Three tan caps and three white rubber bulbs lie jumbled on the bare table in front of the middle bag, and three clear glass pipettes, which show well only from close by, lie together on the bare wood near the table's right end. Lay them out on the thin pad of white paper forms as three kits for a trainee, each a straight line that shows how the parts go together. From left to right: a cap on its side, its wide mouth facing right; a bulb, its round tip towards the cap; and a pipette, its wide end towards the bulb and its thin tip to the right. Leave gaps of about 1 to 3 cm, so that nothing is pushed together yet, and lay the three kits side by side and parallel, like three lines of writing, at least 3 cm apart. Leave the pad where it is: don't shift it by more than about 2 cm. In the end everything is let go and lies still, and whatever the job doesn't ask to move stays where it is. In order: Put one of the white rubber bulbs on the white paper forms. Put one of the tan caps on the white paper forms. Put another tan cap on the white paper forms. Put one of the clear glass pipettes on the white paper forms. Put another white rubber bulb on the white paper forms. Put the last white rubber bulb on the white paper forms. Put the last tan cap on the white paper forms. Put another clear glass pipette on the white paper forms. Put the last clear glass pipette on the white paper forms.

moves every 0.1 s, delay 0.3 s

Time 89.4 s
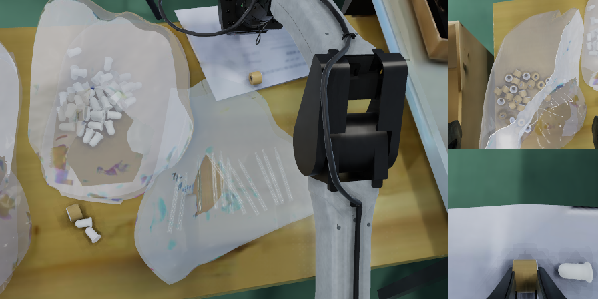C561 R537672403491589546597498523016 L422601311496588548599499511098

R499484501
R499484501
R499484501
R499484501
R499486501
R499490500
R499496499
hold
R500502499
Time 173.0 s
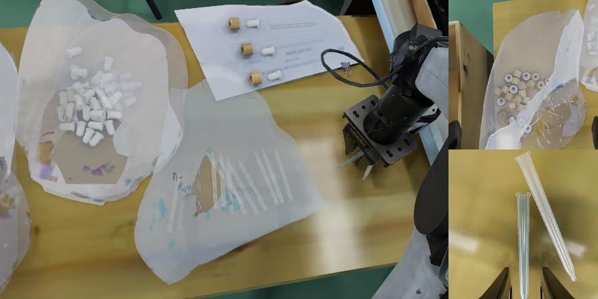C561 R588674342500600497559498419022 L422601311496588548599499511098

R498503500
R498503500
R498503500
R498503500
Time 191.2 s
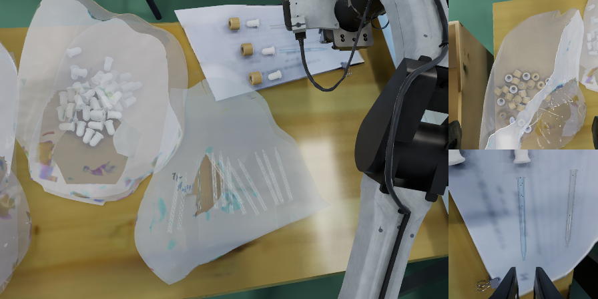C561 R574660388495595532483467593014 L422601311496588548599499511098

R520484463493550510500
R520486463493552510500
R520487463492552509500
R520490462492553508500
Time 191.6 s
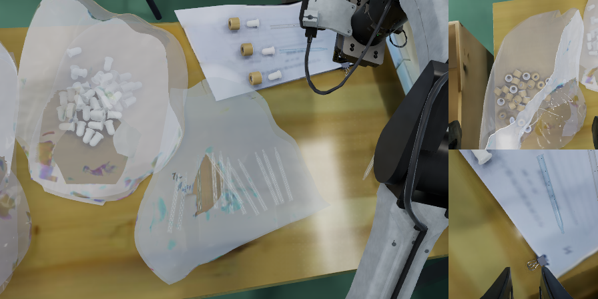C561 R579658378497597525520476595021 L422601311496588548599499511098

R520491462492553507500
R520492461492554506500
R520492462493554506500
R520493462493554504500
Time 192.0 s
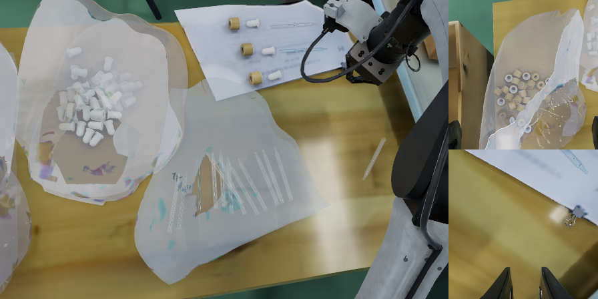C561 R583656367498598517565488575021 L422601311496588548599499511098

R520494462493554504500
R520496462493554502500
R519497462493554501500
R519500465495553500500
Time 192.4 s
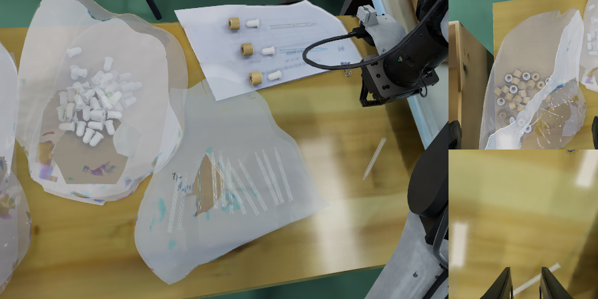C561 R588656356499600509594498534021 L422601311496588548599499511098

R520502469497552499500
R518508474498543498500
R516512479499534497500
R507519488499520497500
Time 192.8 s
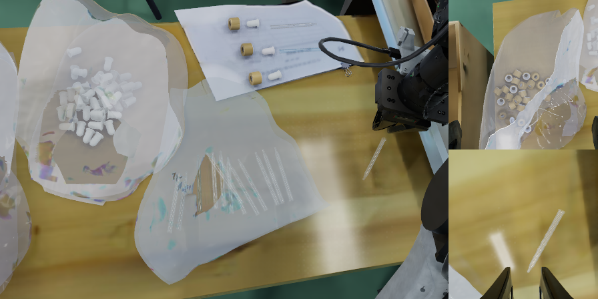C561 R593658346498600501599502483021 L422601311496588548599499511098

R500523496499510497500
R501514502501504497500
R503507504502502497500
R504502503
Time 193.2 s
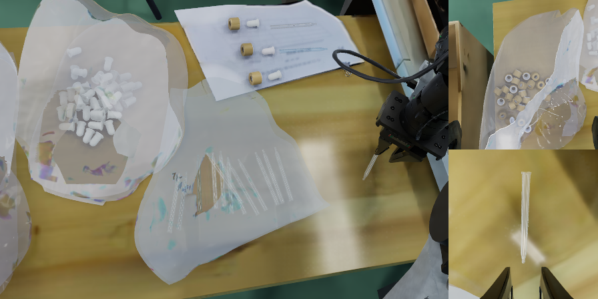C561 R595665338497600496588500453021 L422601311496588548599499511098

R504502501
R503501500
R503501499
R503501498
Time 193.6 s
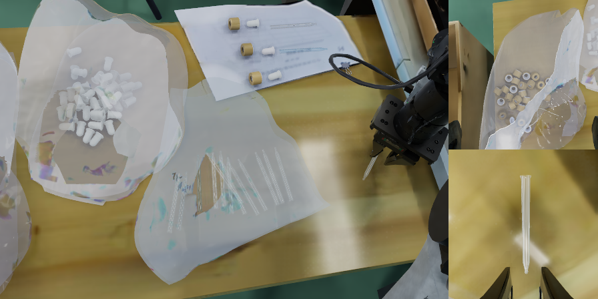C561 R595667339498600498587500451021 L422601311496588548599499511098

R503501498
R503501498
R503501498
R503501498
R503501498
R503501498
R502501498
R502500498
hold
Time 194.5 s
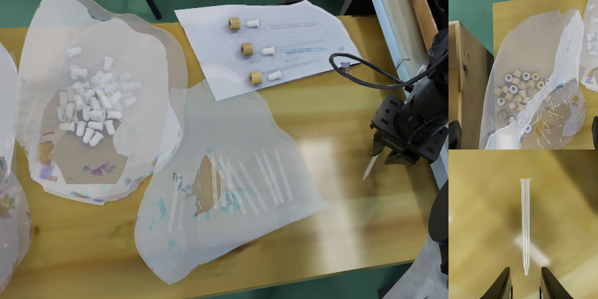C561 R595667340499600498587500450021 L422601311496588548599499511098

hold
hold
R500507500
R499513500
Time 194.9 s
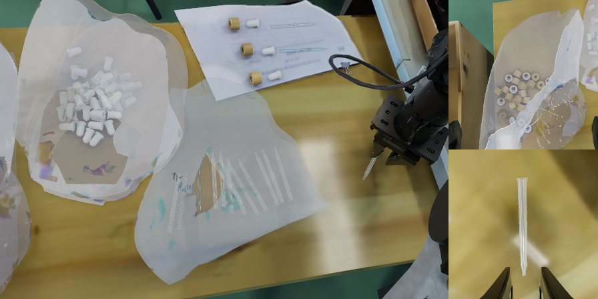C561 R595667339500600498587499450021 L422601311496588548599499511098

R498516500
R498516502
R499514503
R500514503
R500515502
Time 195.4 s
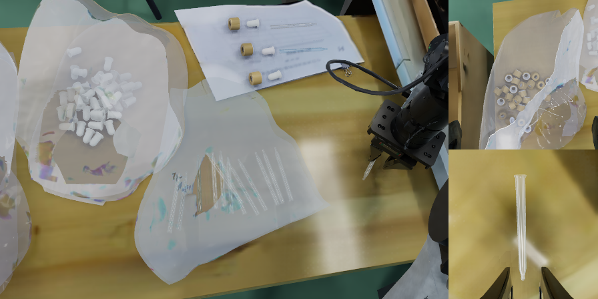C561 R595670338500600497587499450021 L422601311496588548599499511098

R500515501
R499515501
R499512501
R500509501
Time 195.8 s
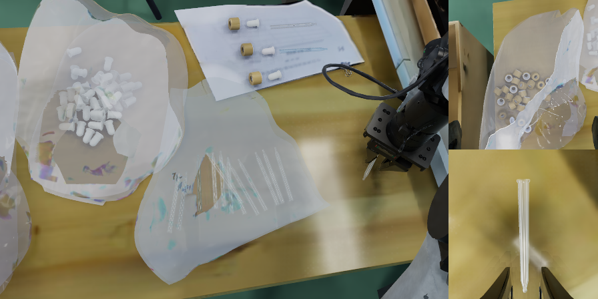C561 R595673339500600498587499451021 L422601311496588548599499511098

R500506501
R499506500
R499506499
R499506499
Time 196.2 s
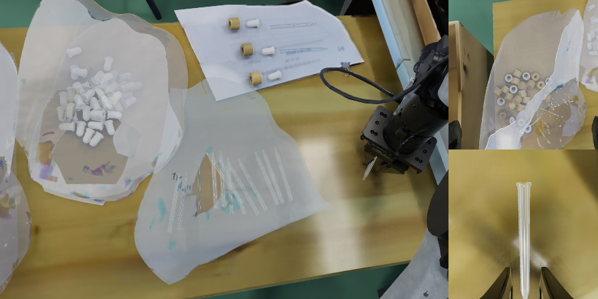C561 R595675339500600499587499451021 L422601311496588548599499511098

R499506499
R499505499
R499505499
R499505499
R499504499
R499504499
R499504499
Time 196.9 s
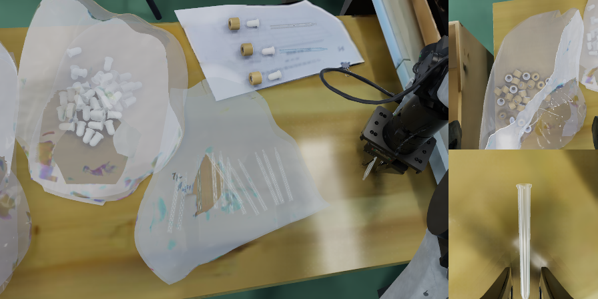C561 R595675339500600498587499451021 L422601311496588548599499511098

R499504499
R499503500
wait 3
R500501500499500500484
R500500500499500500484
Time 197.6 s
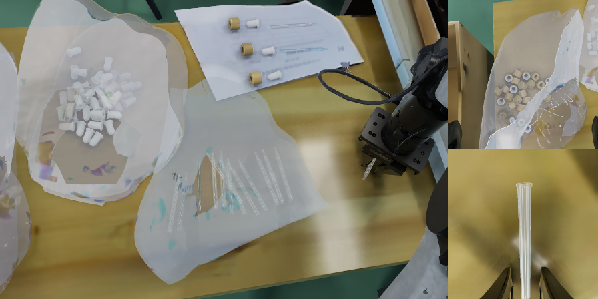C561 R595676339500600498587499450021 L422601311496588548599499511098

R499500501500500501494
hold
hold
hold
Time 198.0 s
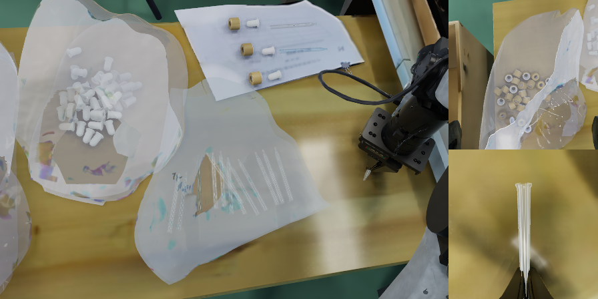C561 R595676339501600497587498450005 L422601311496588548599499511098

R499484502501500501500
R500468504503500500500
R499457506503497501500
R497449507504494501500
R494453508504483502500
R490460509503472503500
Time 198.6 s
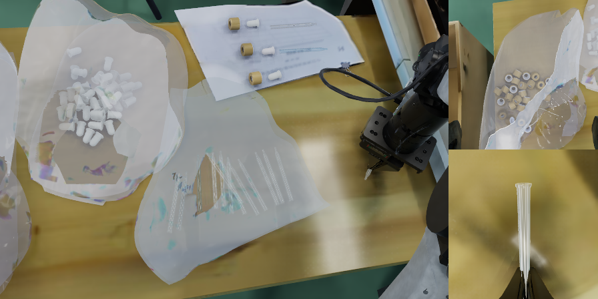C561 R595674339500600496587498450005 L422601311496588548599499511098

R487466514503460502500
R486469519504453502500
R486477523504448501500
R486485525504446501500
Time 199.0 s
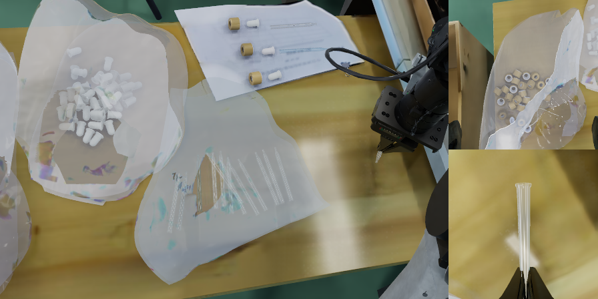C561 R595663343500600498593499463005 L422601311496588548599499511098

R485490525503445500500
R485491527504445500500
R485491529505445499500
R485492529505444499500
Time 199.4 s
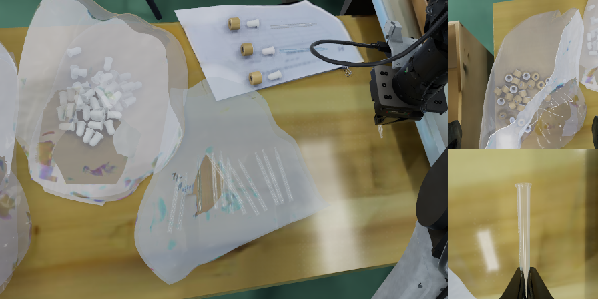C561 R591657351501600503599499510005 L422601311496588548599499511098

R485493529505444499500
R485495529505444498500
R485496528505444498500
R485497527505444498500
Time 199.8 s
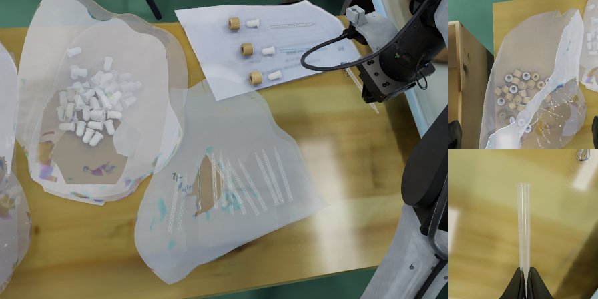C561 R587657360501600507581495558005 L422601311496588548599499511098

R485499527505444497500
R485500527505444497500
R484504525505445496500
R485507525505445496500
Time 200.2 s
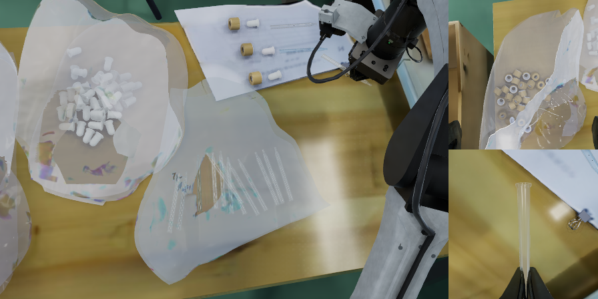C561 R583657370500599512541489590005 L422601311496588548599499511098

R487512523505455496500
R489515524506464497500
R492519514503477499500
R494521509502487501500
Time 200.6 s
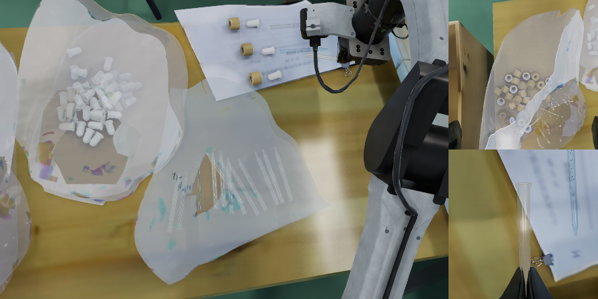C561 R580660379499599517492483598005 L422601311496588548599499511098

R497512505501493500500
R499507502501496500500
R500502502501497500500
hold
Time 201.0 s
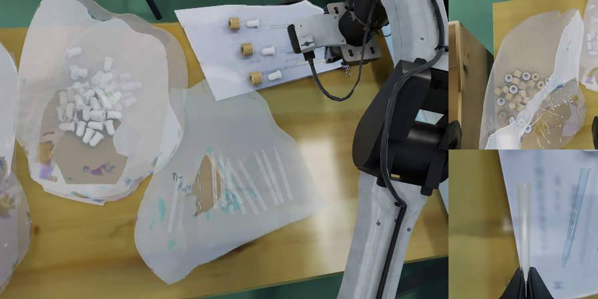C561 R578667383498598518471482594005 L422601311496588548599499511098

hold
hold
hold
R498503499
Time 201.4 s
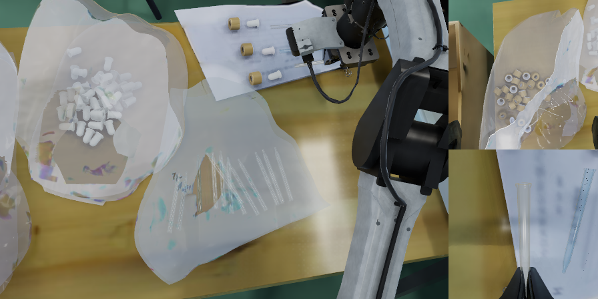C561 R578669383498598518470482594005 L422601311496588548599499511098

R497505499499498501500
R496507499
R496507500498499501500
R495509500
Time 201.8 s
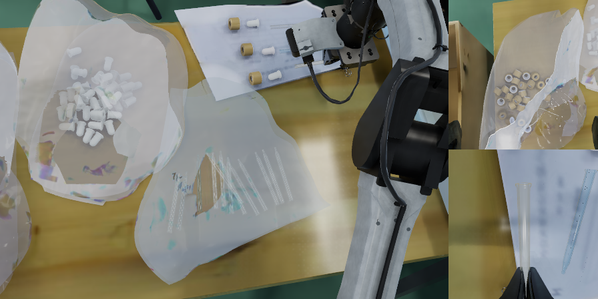C561 R578669383498598518468482593005 L422601311496588548599499511098

R495510500
R496505500
R497501500
R498501499
